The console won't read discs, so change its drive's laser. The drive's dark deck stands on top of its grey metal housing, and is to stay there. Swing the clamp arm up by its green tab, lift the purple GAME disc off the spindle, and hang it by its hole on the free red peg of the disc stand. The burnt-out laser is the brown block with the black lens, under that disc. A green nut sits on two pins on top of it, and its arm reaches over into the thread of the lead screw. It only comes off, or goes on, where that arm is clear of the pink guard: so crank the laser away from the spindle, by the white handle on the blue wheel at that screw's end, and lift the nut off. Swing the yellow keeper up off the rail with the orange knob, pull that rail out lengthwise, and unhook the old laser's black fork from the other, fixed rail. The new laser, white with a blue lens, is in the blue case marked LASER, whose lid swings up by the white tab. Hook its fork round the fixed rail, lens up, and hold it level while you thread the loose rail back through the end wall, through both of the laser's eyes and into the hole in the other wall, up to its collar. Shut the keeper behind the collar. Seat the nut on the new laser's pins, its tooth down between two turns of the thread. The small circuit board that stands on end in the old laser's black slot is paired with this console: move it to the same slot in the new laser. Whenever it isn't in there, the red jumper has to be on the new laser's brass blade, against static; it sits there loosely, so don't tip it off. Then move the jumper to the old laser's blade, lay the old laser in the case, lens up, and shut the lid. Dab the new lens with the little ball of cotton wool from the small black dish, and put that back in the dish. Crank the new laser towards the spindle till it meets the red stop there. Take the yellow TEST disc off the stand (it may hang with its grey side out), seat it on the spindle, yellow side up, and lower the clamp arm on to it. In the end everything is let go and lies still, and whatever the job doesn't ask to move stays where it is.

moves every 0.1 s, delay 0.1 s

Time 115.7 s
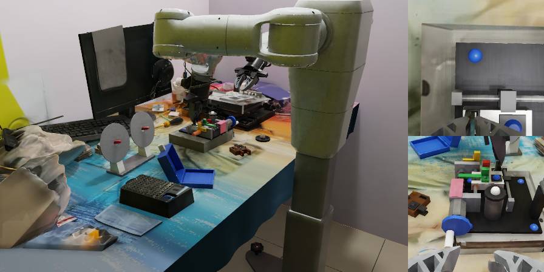C520 R534585607448556436422500563026e622502614 L490604566482597514559499580002e482519484

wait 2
L500500500499500500516
L500500500500500500516
L500500500500500500512
hold
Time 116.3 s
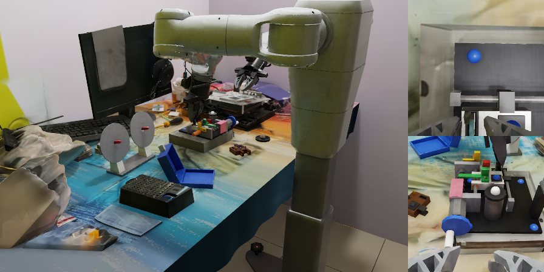C520 R534585607448556436422500563026e622502614 L490604566482597514560499580016e482519484

hold
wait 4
L503499497
L506499495
L510500493
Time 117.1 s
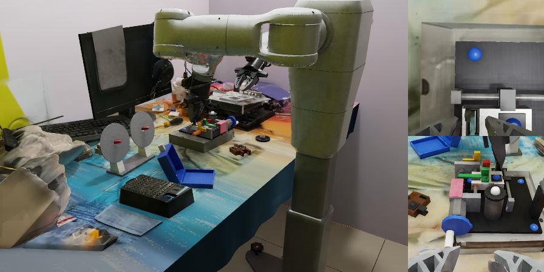C520 R534585607448556436422500563026e622502614 L491604565482597514560499580017e482519483

L511501492
L509502493
L506503495
L503502497
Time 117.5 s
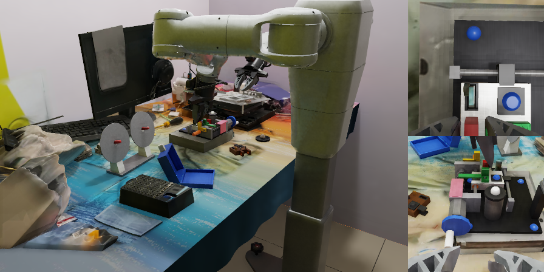C520 R534585607448556436422500563026e622502614 L495604563482597514560499580017e482519482

L501501498
hold
hold
L500500500500500500489
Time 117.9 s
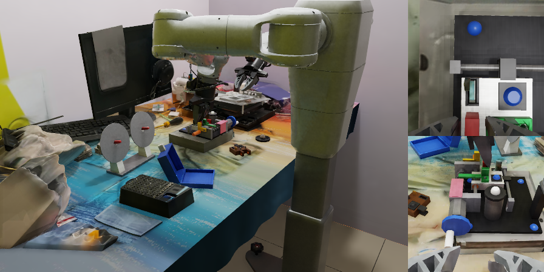C520 R534585607448556436422500563026e622502614 L495605563482597514560499580017e482519482

L500500500500500500489
L500500500500500500495
hold
hold
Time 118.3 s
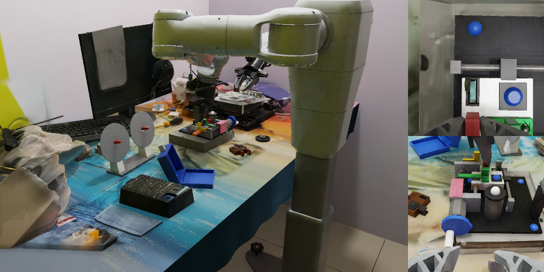C520 R534585607448556436422500563026e622502614 L495605563482597514560499580008e482519482

hold
L500495500
L500490500
L501480500
L502474500501501500500
L508479497501505500500
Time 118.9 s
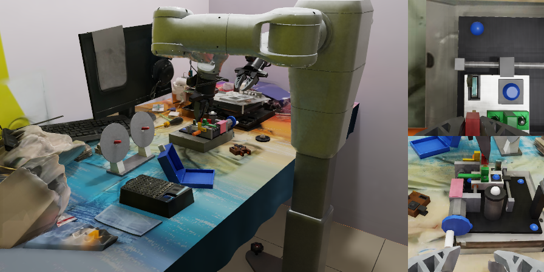C520 R534585607448556436422500563026e622502614 L495600562483598513560500580008e481517481

L514488493500507501500
L525499484500511500500
L533505479500514500500
L540509473500517500500e499493491
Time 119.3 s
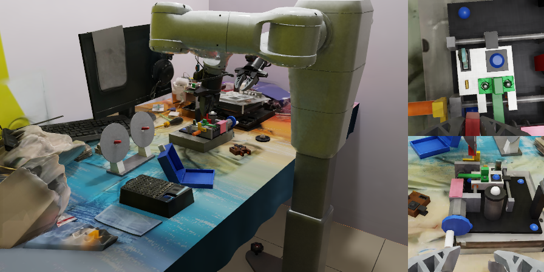C520 R534585607448556436422500563026e622502614 L504597557484597516571500571008e481514478

L544510472500519500500e499492494
L541512472499518500500
L540514474499517500500
L531519480500513500500
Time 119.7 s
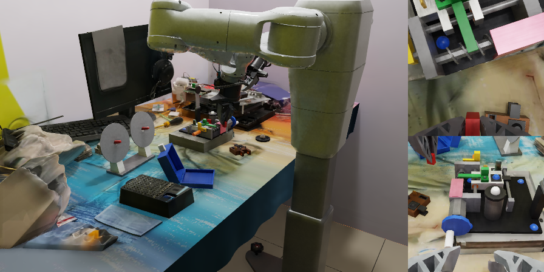C520 R534585607448556436422500563026e622502614 L519601548488597519584500554008e481514477

L524524485499509499500
L513527491499504499500e502508510
L507528496e502508511
L501521498
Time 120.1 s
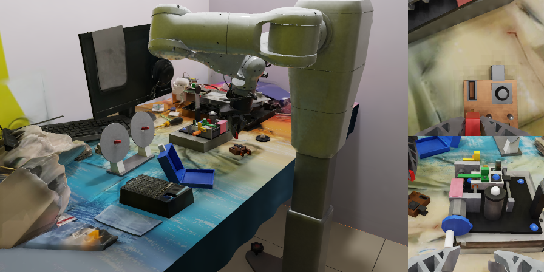C520 R534585607448556436422500563026e622502614 L527612543490597521590500544008e481517479

L501514499
L501507501
L501503500
hold
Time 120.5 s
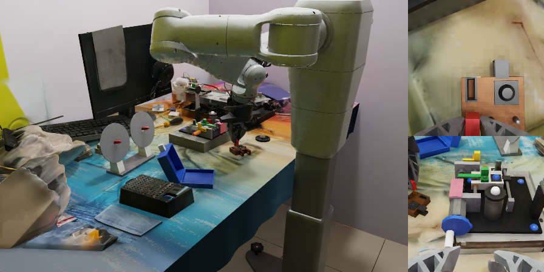C520 R534585607448556436422500563026e622502614 L527615543490597520590500544008e481519480

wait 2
L500501500
L500502500500498500500
L500503500
L500502499
L499502499
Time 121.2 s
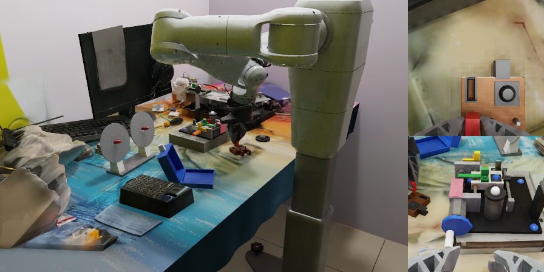C520 R534585607448556436422500563026e622502614 L527616543490597520589500546008e481520481

L499503500
L500504500
L499503500
L500503501
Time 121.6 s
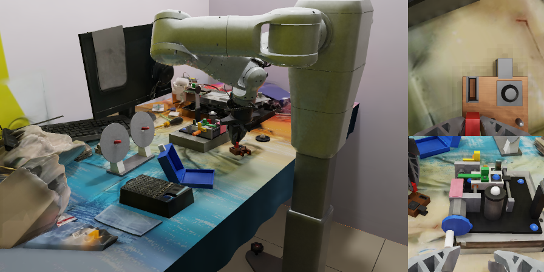C520 R534585607448556436422500563026e622502614 L527617543490597520589500546008e481520481

L500503501
L500503500
L500503500
L500503501
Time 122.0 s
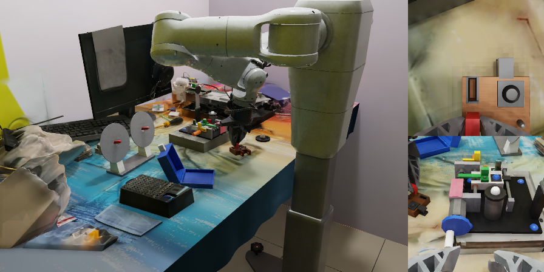C520 R534585607448556436422500563026e622502614 L527618543490597520589500546008e481521481

L500503501
L500503500
L500503500
L500503500
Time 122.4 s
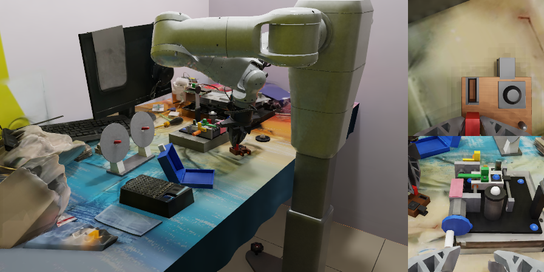C520 R534585607448556436422500563026e622502614 L527619543490597520589500546008e481522481

L500503501
L500502501
L500500500
hold
L500499500
hold
L500500500500500500510
